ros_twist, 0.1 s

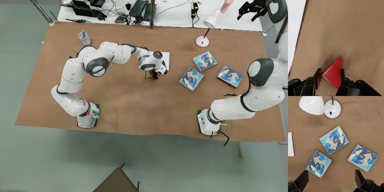R 547 -582 518, 0 5 -100, -3 -100 -5, 87. L 359 -41 26, 0 1 -100, -96 -28 0, 40. Camera -209 18 1172, 31 2 -95, 6 -100 0

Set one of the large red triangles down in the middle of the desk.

right_twist: {linear: {x: 0.000, y: 0.000, z: 0.000}, angular: {x: 0.00, y: 0.00, z: 0.00}}
right_gripper: {position: 0.087}
left_twist: {linear: {x: -0.001, y: 0.001, z: -0.030}, angular: {x: 0.00, y: 0.00, z: 0.00}}
left_gripper: {position: 0.000}
